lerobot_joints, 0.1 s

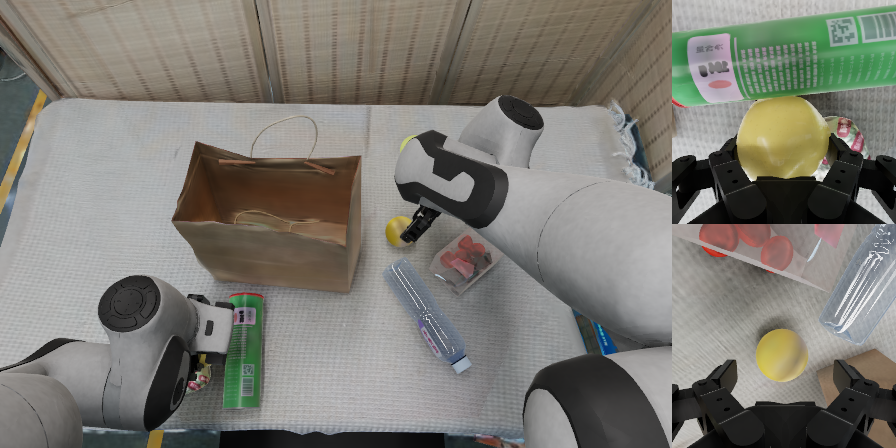R joints 2 23 3 -119 22 137 64, 563 -168 90, -8 27 -96, -84 50 21, 85. L joints 15 -3 -19 -169 -1 166 45, 331 226 59, 1 1 -100, -100 6 -1, 69. Camera 209 -13 906, 39 0 -92, 1 -100 1
{"right_j1.pos": 1.5, "right_j2.pos": 23.2, "right_j3.pos": 2.8, "right_j4.pos": -119.4, "right_j5.pos": 22.2, "right_j6.pos": 136.9, "right_j7.pos": 63.6, "right_grip.pos": 100, "left_j1.pos": 14.6, "left_j2.pos": -2.9, "left_j3.pos": -19.5, "left_j4.pos": -168.5, "left_j5.pos": -1.5, "left_j6.pos": 166.3, "left_j7.pos": 44.8, "left_grip.pos": 81}

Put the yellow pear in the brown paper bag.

{"right_j1.pos": 1.6, "right_j2.pos": 23.6, "right_j3.pos": 3.0, "right_j4.pos": -118.9, "right_j5.pos": 23.1, "right_j6.pos": 137.4, "right_j7.pos": 64.3, "right_grip.pos": 100, "left_j1.pos": 14.7, "left_j2.pos": -0.7, "left_j3.pos": -19.6, "left_j4.pos": -168.1, "left_j5.pos": -0.8, "left_j6.pos": 167.0, "left_j7.pos": 44.2, "left_grip.pos": 34}
